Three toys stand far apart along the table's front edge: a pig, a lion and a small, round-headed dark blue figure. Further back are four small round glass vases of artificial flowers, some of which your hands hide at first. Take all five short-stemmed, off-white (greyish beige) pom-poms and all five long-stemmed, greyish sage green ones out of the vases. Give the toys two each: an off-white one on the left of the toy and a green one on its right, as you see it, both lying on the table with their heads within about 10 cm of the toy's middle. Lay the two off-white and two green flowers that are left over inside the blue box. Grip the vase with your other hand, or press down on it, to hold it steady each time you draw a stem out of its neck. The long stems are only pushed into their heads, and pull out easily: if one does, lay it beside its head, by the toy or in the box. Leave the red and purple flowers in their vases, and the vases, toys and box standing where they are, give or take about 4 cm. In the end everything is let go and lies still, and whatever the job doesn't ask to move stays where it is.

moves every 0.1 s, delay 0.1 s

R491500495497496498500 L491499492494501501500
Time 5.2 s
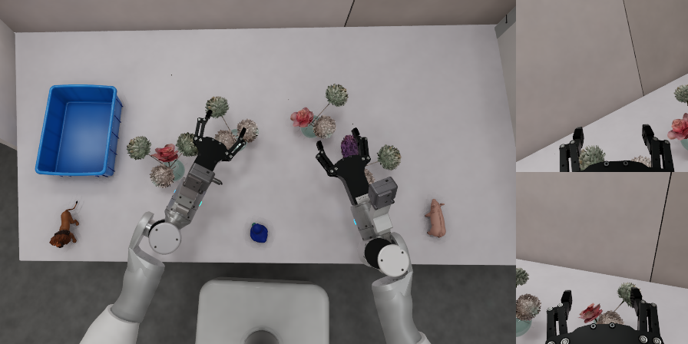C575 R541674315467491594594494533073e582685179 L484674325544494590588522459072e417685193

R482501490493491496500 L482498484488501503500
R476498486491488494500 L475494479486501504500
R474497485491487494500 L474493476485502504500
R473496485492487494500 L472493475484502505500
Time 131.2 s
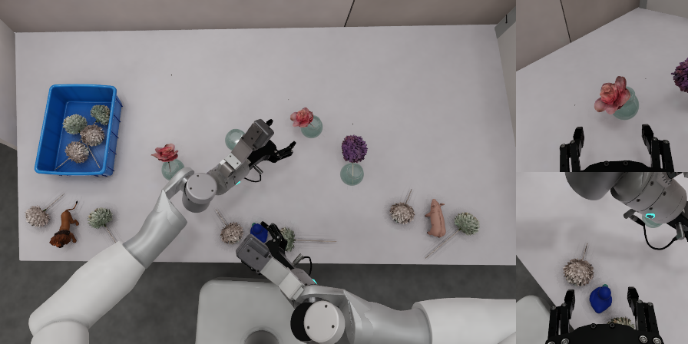C575 R497695264453567557564481575066e602651222 L516703328566539564570500428072e417664227

hold
hold
hold
hold
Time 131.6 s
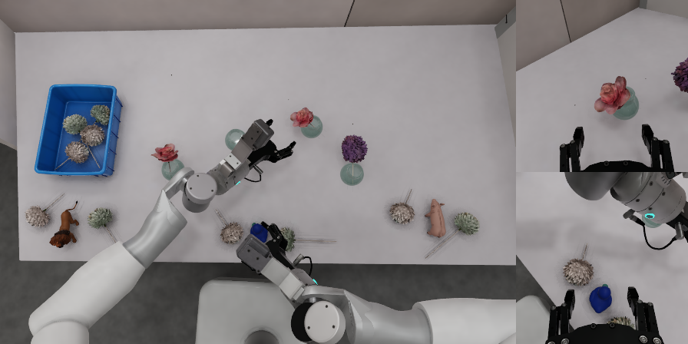C575 R497694264453567557564481575066e602651222 L516703328566539564570500428072e417664227

hold
hold
hold
hold
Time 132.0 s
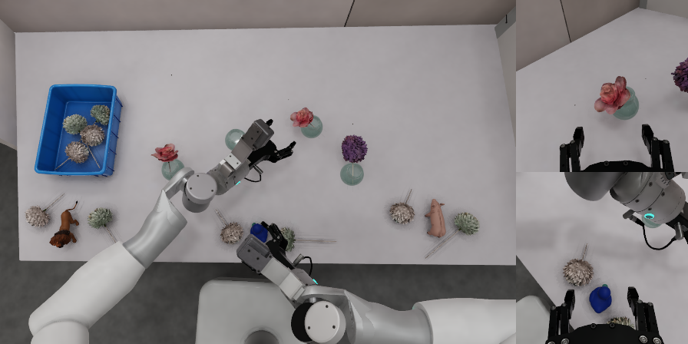C575 R497694264453567557564481575066e602651222 L516703328566539564570500428072e417664227

hold
hold
hold
hold
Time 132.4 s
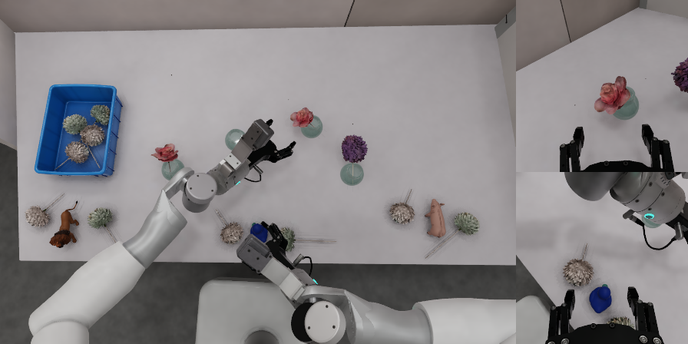C575 R497694264453567557564481575066e602651222 L515703328566539564570500428072e417664227

done
